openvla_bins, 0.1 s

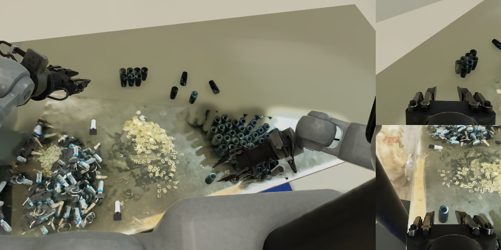R 91 147 875, -77 45 45, -29 -88 37, 45. L -309 -139 845, 20 -23 95, 85 53 -5, 44. Camera 869, 20 -45 -87

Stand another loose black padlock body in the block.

127 129 129 128 128 128 113 128 128 128 128 128 128 126
